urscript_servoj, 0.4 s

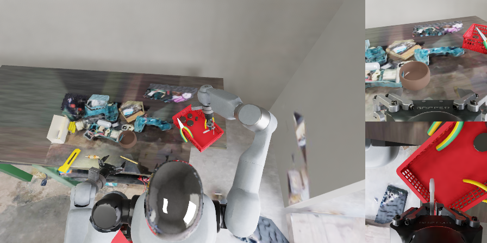R joints 44 79 -111 69 48 -33 -67, 536 -175 156, -11 -19 -98, 99 2 -12, 11. L joints 128 -73 -75 -137 -28 31 30, 306 343 170, 80 -19 -56, -25 -97 -2, 102. Camera -96 -12 1297, 51 1 -86, 6 -100 3
servoj([0.7594, 1.3729, -1.9401, 1.2033, 0.8320, -0.5730, -1.1679]) # right
rq_move(228) # right
servoj([2.2353, -1.2655, -1.3025, -2.3927, -0.4832, 0.5356, 0.5240]) # left
rq_move(0) # left

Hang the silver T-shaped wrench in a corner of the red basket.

servoj([0.7461, 1.3980, -1.9866, 1.1369, 0.8009, -0.5619, -1.2051]) # right
rq_move(255) # right
